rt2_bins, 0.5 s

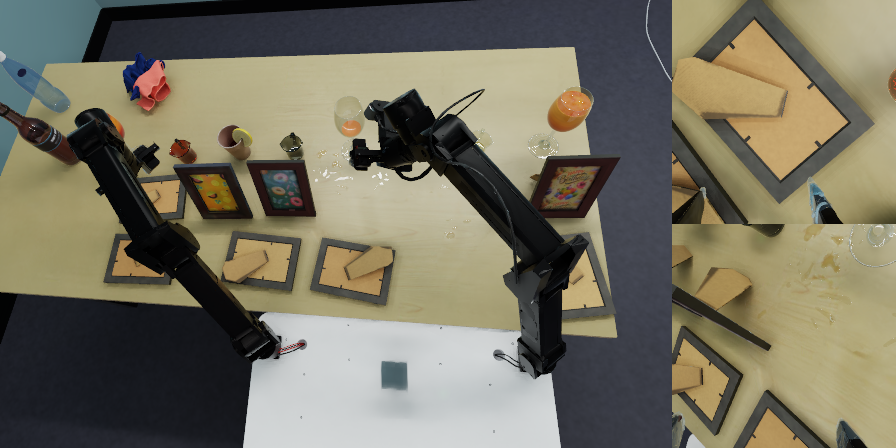R 377 61 222, 21 62 -76, 25 -78 -57, 68. L 380 636 156, 11 34 -93, 78 -61 -13, 52. Camera -14 11 943, 33 14 -93, 5 -99 -13

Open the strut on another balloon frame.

0 128 128 128 128 128 128 56 126 145 114 117 98 196 105
